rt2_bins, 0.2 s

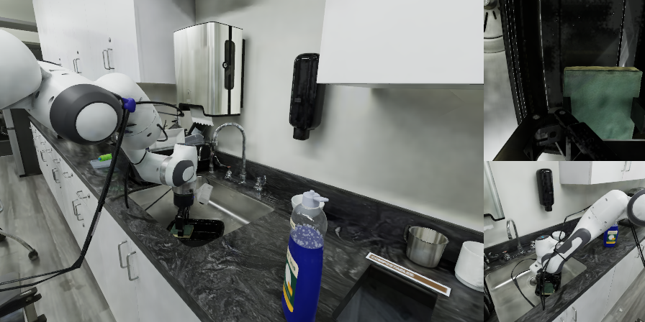R 659 274 -97, -5 4 -100, -71 -71 1, 60. Camera 231 -472 437, 68 68 -28, 72 -70 3

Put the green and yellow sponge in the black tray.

0 127 128 120 128 128 128 196
